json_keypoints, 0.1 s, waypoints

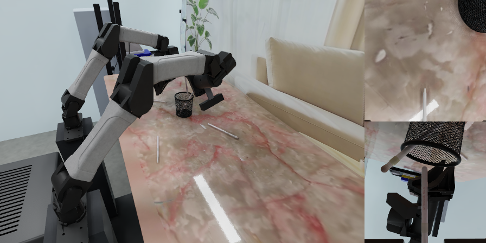R 466 94 226, -3 90 -44, -96 -14 -23, 5. L 409 309 51, 4 -28 -96, -60 -78 20, 31. Camera 142 -631 530, 32 76 -56, 92 -39 0
{"right": {"points": [469.5, -14.0, 278.4, 478.2, 95.6, 228.6, 454.3, 92.1, 222.9]}, "left": {"points": [404.7, 342.7, 165.8, 394.4, 289.8, 55.7, 424.6, 329.1, 45.5]}}

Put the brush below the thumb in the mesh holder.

{"right": {"points": [467.7, -9.2, 296.4, 473.3, 102.6, 252.2, 454.1, 99.8, 247.2]}, "left": {"points": [403.2, 343.2, 165.3, 394.3, 289.6, 55.3, 424.4, 329.2, 45.3]}}
